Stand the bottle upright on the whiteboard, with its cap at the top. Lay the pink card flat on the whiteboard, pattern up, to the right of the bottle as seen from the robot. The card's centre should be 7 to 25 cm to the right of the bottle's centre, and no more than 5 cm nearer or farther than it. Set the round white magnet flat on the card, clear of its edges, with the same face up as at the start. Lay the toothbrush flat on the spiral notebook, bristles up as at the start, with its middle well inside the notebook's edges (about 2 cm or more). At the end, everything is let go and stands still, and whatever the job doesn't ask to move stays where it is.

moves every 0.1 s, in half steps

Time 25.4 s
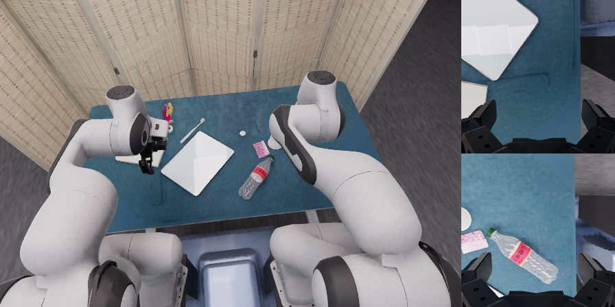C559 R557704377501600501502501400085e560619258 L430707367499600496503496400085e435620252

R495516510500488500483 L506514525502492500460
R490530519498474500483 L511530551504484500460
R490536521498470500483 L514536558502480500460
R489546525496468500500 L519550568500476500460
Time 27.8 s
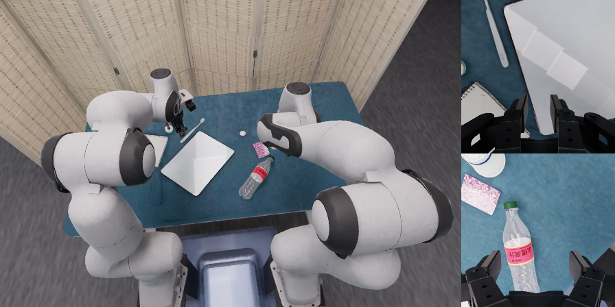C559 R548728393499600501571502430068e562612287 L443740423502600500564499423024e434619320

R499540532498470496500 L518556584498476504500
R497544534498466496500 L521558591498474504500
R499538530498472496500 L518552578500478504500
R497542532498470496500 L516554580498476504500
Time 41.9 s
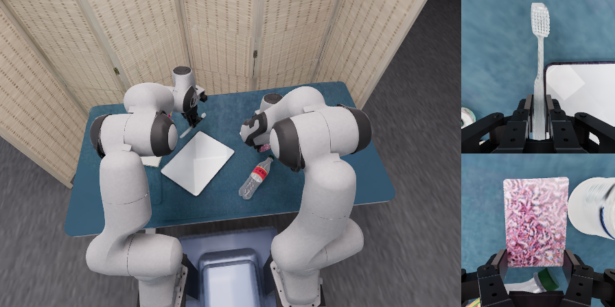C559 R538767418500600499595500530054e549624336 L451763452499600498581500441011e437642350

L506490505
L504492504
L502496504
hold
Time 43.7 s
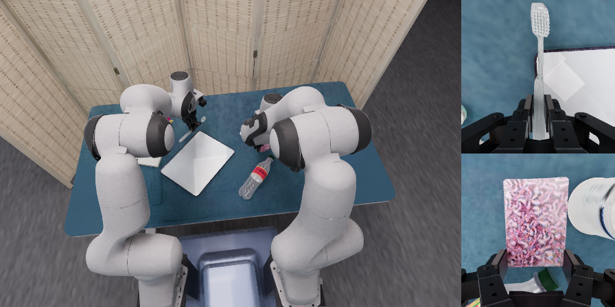C559 R538767418500600499595500530054e549624336 L450764446500600499578499438011e436638347

L479480393500518500490
L483480412500514500490
L481480410502514500490
L479482409502516500490
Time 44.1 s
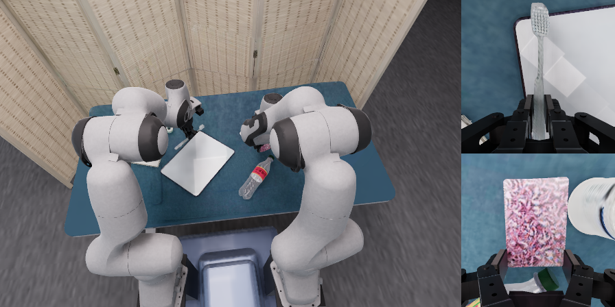C559 R538767418500600499595500530054e549624336 L448763434501600499574499432011e435631340

L474486401502518500490
L478486417500514502490
R482498496500494500490 L468484418500514500490
R463496492500488500490 L460482422500514500490
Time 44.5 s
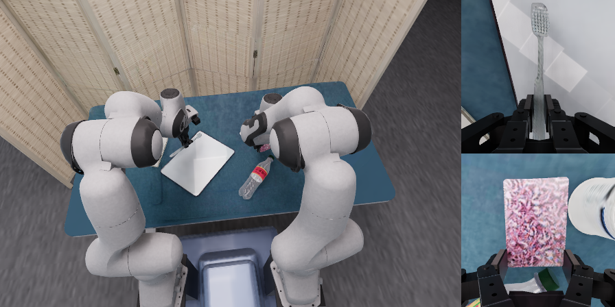C559 R537767418500600499595500530054e549624336 L443763421500600499568499427011e434625332

R445494490500482500490 L450482417502518500490
R453494491500484500490 L459484433502514500490
R445492490502480500490 L450484441502514500490
R439492488502476500490 L439482450500514500490
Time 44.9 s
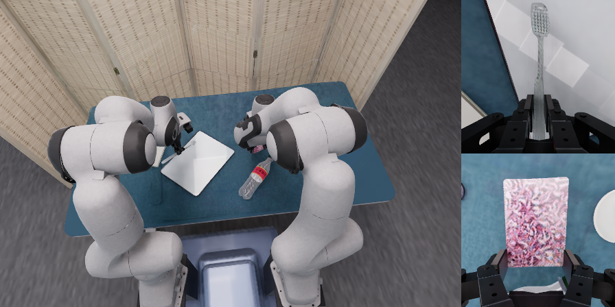C559 R528767417499600499593501537054e547624335 L436763412500600499563499422011e432622326

R427490485502472498490 L426482452500518500490
R445490488502476498490 L439484464502514500490
R441488488502474498490 L432484479502514500490
R441488488500472496490 L426486492502514500490
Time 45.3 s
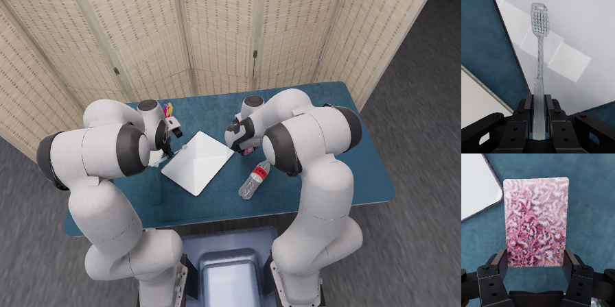C559 R517766414499600499589502546054e544624334 L426762407501600499557499418011e429620323

R433486487500468496490 L415486501502516500490
R449488491502474496490 L431488503500512500490
R445490490502472498490 L432488519500514500490
R443492490502470496490 L432486535500516500490
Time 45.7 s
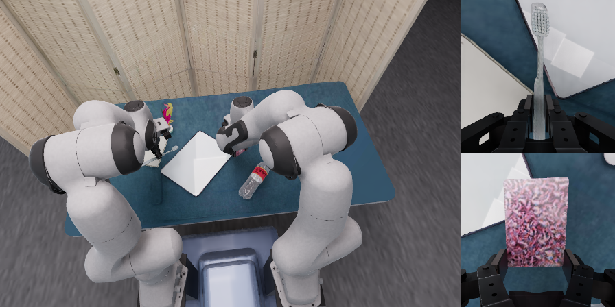C559 R507765412498600499583502555054e542624333 L414761407500600500552500414011e426620322

R433492489502468496490 L424486551500518500490
R446494493502474496490 L439492544498514500490
R440496494502474496490 L436502552496514500490
R438500494500472496490 L436510560494514499490
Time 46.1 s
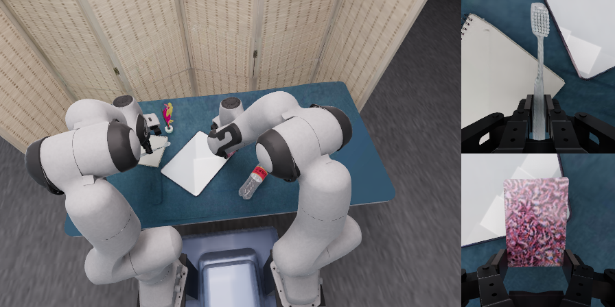C559 R498763410499600499578501563054e540624333 L406758412500600502546502411011e424620323

R430502493500468496490 L431512569494516499490
R446502497500474496490 L444512561494514499490
R442510498502472498490 L439518562496514500490
R442516498502472498490 L435522564496516500490
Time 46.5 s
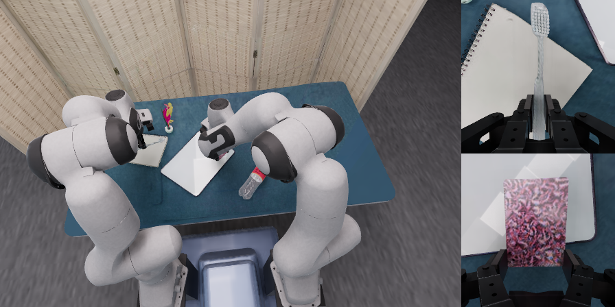C559 R487763408499600499569502572054e537626334 L396759420500600502540502408011e420625329

R434520497502468496490 L427526569496518500490
R450518499502474496490 L442522556494514499490
R464536502502478496490 L455542546494512499490
R481552506502478498490 L468562535494512499490
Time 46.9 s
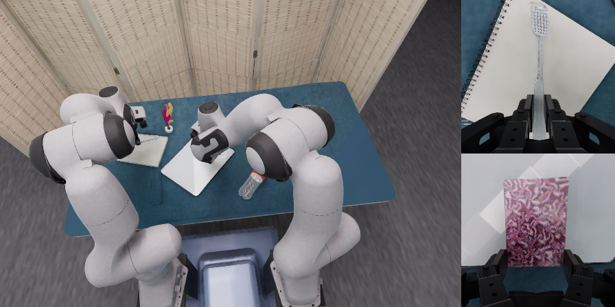C559 R479766406499600498562502578054e534628336 L388762426501600502534502406011e416629335

R495560510502482498490 L481568524494510499490
R499562512504486498490 L488568519496506502490
R501550514506490499490 L488554519
R500538516506492501490 L488540517
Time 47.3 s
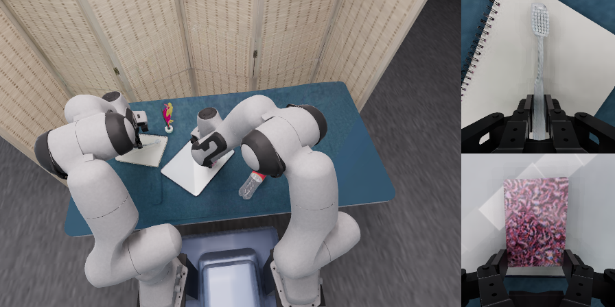C559 R478774405500600497559502581054e531632340 L388771427502600500532500405011e414634340

R500526516506494501490 L488528517
R502518518506494501490 L488522517
R502512516506494501490 L486514517
R502508516506494501490 L486510515
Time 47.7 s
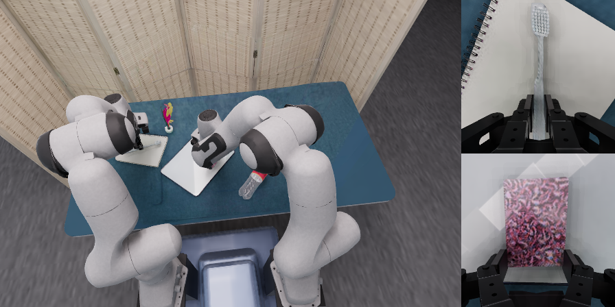C559 R478777405500600497559503581054e531634342 L388773427502600500532500405011e413635341

R502504516506494499490 L486508515
R502504516506494499490 L488508515
R505504515506494499490 L488508515
R505504513506494499490 L488508515
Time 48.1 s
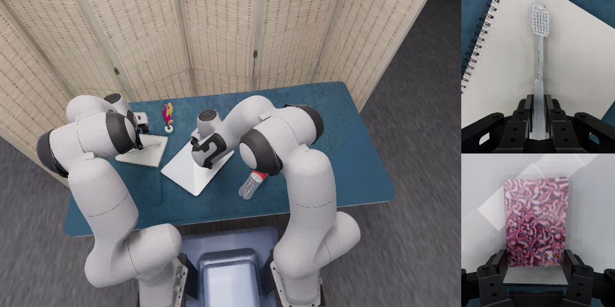C559 R478777406500600498558502582054e530634342 L388773427502600500532500405011e413636341

R503504510506496501516 L491508513498504504527
R501504508504498500516 L493506507498504504527
R502502502502500500516 L498504504498504502527
R502500500500500500509 L498500498498502502518
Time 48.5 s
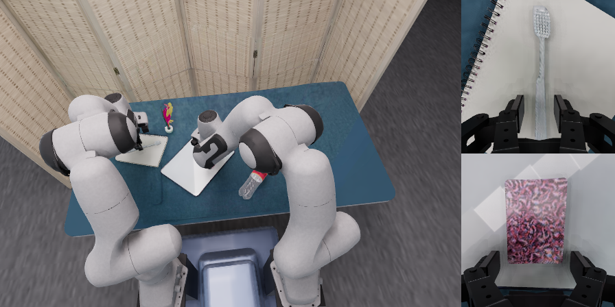C559 R478778407500600500556500583070e530634342 L387775429501600501531500405034e413637343

L498498496498502502507
L499496494
L499496494
L500496496
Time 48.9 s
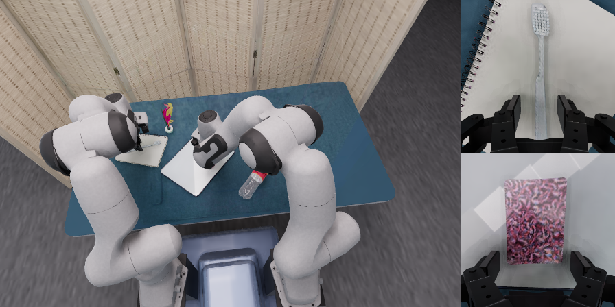C559 R478778407500600500556500583070e530634342 L386775429500600500530500405038e413637343

L502496496
L502496498
L502496498
R498498498 L502496498
R498498498 L502496498
R498498498 L502496498
R498482498 L502472498
R498466498 L502450498
R500440498 L502410498500498500540
